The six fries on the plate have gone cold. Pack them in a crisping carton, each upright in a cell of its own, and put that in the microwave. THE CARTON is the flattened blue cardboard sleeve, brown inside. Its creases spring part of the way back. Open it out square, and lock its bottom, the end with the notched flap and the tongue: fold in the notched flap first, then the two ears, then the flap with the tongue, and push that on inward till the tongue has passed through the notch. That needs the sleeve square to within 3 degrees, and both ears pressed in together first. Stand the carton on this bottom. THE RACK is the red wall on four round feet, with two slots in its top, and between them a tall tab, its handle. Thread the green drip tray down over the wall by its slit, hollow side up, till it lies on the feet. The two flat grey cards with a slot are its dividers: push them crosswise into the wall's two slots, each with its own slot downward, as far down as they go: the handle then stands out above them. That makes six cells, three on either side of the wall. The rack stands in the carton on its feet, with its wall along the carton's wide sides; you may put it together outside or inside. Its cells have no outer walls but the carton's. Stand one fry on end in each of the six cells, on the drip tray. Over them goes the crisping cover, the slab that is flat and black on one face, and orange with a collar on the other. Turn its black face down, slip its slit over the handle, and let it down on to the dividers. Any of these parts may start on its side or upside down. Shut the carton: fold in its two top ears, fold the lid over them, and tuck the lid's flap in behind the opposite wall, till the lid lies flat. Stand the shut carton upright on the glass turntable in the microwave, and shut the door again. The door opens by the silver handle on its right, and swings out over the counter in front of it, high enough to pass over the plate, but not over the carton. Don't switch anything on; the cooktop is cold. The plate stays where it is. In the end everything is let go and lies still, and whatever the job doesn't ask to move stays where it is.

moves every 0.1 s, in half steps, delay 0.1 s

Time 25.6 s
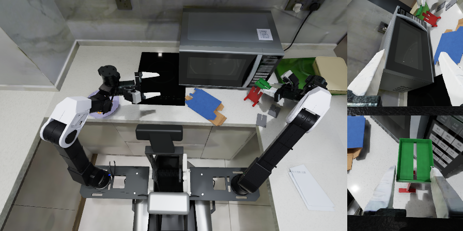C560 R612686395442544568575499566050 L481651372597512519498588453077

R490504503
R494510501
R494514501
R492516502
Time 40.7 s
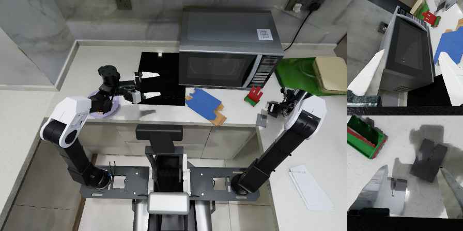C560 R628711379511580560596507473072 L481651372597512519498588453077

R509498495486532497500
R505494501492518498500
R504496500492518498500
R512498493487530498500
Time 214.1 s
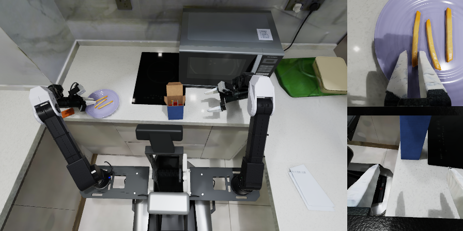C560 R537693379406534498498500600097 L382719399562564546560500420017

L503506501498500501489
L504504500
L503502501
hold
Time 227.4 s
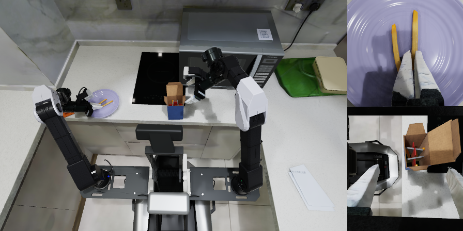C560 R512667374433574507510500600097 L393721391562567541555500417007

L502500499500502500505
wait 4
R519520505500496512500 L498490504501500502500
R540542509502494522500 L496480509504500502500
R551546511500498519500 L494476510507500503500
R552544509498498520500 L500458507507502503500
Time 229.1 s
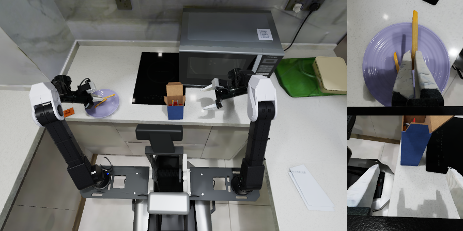C560 R531686377410543500498496600097 L401701391557571541543516411007

R527542514490502511500 L544452492513518518500
R510522508492502502500 L548450490515520521500
R500504504 L543456493514516515500
L544456492514516515500
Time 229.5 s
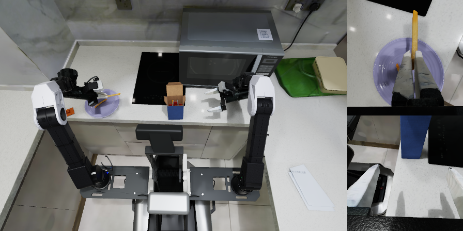C560 R537693379406535498498500600097 L411692389552576539526529408007

L548454490515520521500
L542464492512516516500
L544458492514516515500
L549456492515520521500
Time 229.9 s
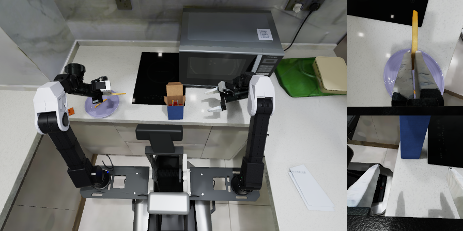C560 R537693379406535498498500600097 L419686387547579539512538408007

L542464492514518515500
L543460493515518514500
L549458492516520523500
L543466493513516513500
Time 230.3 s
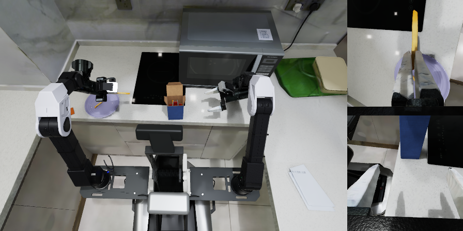C560 R537693379406535498498500600097 L425681386542581540498545411007

L544462492514518512500
L549462492515520521500
L567456488519526524500
L570452488522528524500
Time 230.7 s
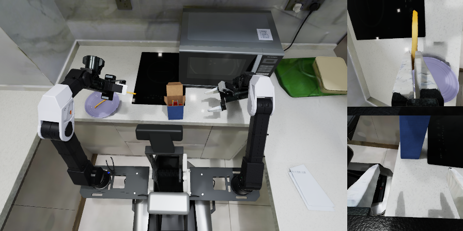C560 R537693379406534498498500600097 L436675384535584542476551417006

L567458488520528525500
L567460488519528524500
L566462486519526524500
L567464488519526524500
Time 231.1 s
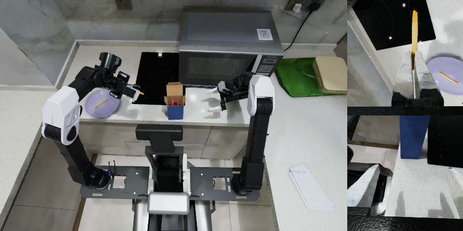C560 R537693379406534498498500600097 L448669382527585546452553431006

L569468487518528522500
L567470488516528523500
L567478488517526525500
L568480490517526525500
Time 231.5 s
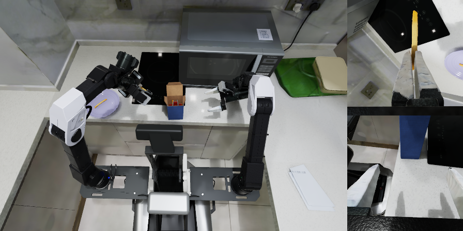C560 R537693379406534498498500600097 L461662380521583552431550448006

L569482487516526523500
L567482488516526523500
L567486488516526523500
L567488488516526523500
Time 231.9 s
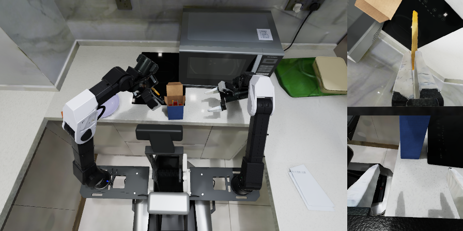C560 R537693379406534498498500600097 L473660378515579559414540468006

L567490488517526525500
L567492488517526525500
L569496487516526523500
L567498488514526524500
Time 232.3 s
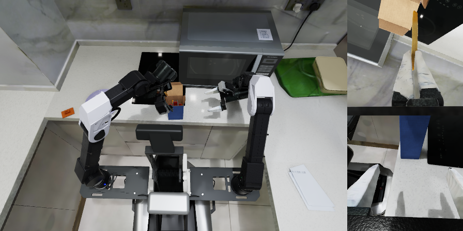C560 R537693379406534498498500600097 L484658376512575565405527486006

L563502488513524522500
L556502492513520518500
L544502492510516513500
L534504494508512509500
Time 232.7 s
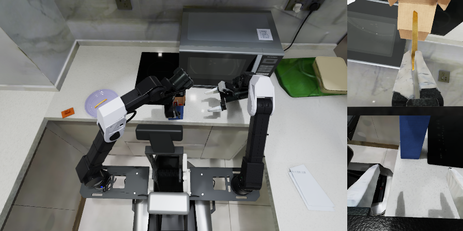C560 R537693379406534498498500600097 L497659374511570570401510506006

L526506496507510508500
L520504498506508506500
L515502498505506504500
L515504498505506504500
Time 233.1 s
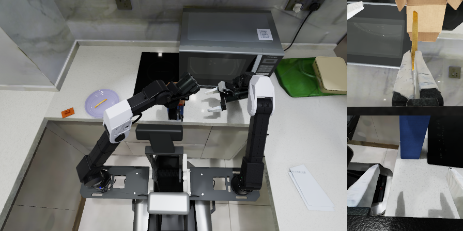C560 R537693379406534498498500600097 L501660373512568572401503513006

L515504498505506504500
L513506499503504505500
L513504499503504505500
L509502499
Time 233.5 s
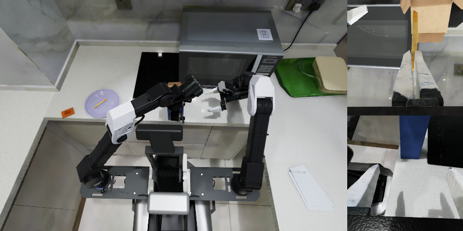C560 R537693379406534498498500600097 L504662372512567574401499516006

hold
L498494501
L498494501
L498494501
L498496501
hold
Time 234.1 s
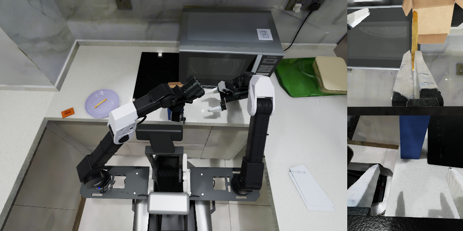C560 R537693379406534498498500600097 L505662372512566574402498517006

hold
hold
hold
L499518503499498498500
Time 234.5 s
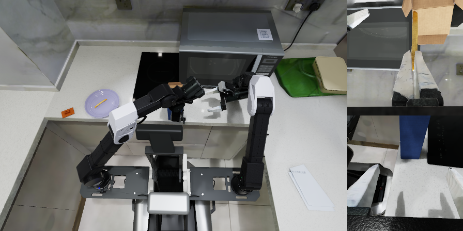C560 R537693379406534498498500600097 L505663372511567574402498517006

L500540507498496497500
L495554508487496501505
L493554509477498504500
L498546513476498503505
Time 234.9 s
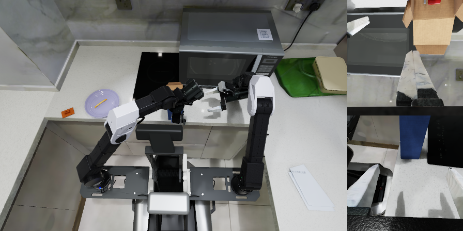C560 R537693379406534498498500600097 L505668373512570571401500517000

L500500500500500500500
L500500500500500500500
L500498493
hold
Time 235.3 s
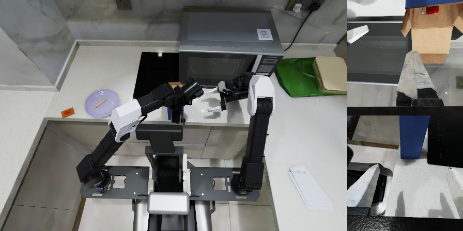C560 R537693379406534498498500600097 L505671373512574567401500517000

L499508503
L498510501
L498508501
L498504501
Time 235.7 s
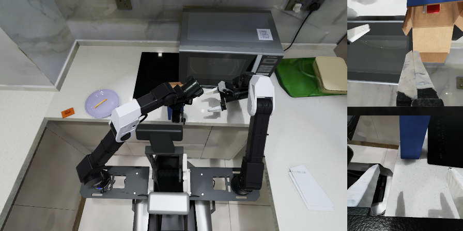C560 R537693379406534498498500600097 L505671373512574566401500517000

hold
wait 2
R469474495501504486500 L486474492497494495514
R438448493500508472500 L472448484494488490512
R424424485510502473500 L462464495492484484508
